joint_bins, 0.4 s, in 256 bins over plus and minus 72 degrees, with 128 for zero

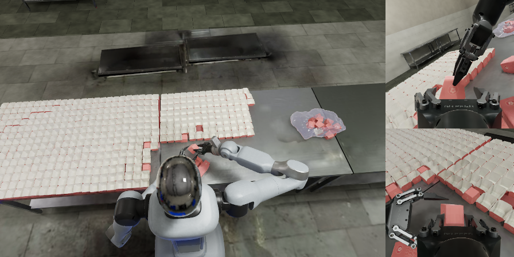R joints -12 23 -52 119 75 -29 5, 435 -91 159, 43 58 -69, 73 -68 -12, 41. L joints 81 -68 4 -114 12 15 4, 425 -72 143, 75 -62 -24, -66 -66 -36, 79. Camera -186 -28 1428, 52 -4 -85, -7 -100 0

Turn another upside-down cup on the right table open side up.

132 128 123 129 130 129 130 96 128 128 128 128 128 128 128 201
